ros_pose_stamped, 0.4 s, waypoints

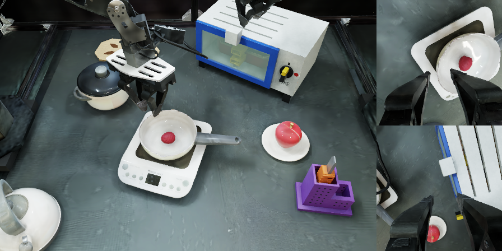R 129 -109 211, 27 23 -93, 64 -77 -1, 32. L 4 94 86, -12 -15 -98, -63 -75 19, 26. Camera -425 2 559, 63 2 -77, 1 -100 -2
right_pose: {position: {x: 0.1288, y: -0.1087, z: 0.2114}, orientation: {x: -0.924, y: -0.336, z: -0.169, w: 0.065}}
right_gripper: {position: 0.0317}
left_pose: {position: {x: 0.0041, y: 0.0939, z: 0.0857}, orientation: {x: 0.936, y: -0.338, z: -0.029, w: 0.091}}
left_gripper: {position: 0.0261}

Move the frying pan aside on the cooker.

right_pose: {position: {x: 0.1799, y: -0.1051, z: 0.2040}, orientation: {x: -0.943, y: -0.281, z: -0.172, w: 0.052}}
right_gripper: {position: 0.0019}
left_pose: {position: {x: 0.0015, y: 0.0967, z: 0.0582}, orientation: {x: 0.935, y: -0.343, z: -0.031, w: 0.087}}
left_gripper: {position: 0.0260}
